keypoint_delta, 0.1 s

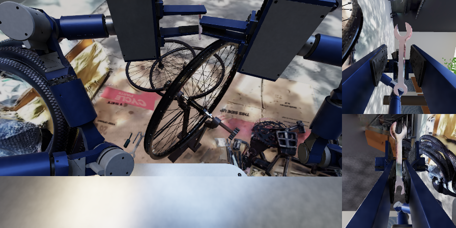R 73 182 327, -93 0 36, 1 100 1, 9. L 57 186 356, 99 0 12, 0 -100 0, 33. Base. Camera 918, 0 84 54, 100 0 0

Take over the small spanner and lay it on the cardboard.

R500500500500511500500492499 L502498501501531500501465500 B500500500
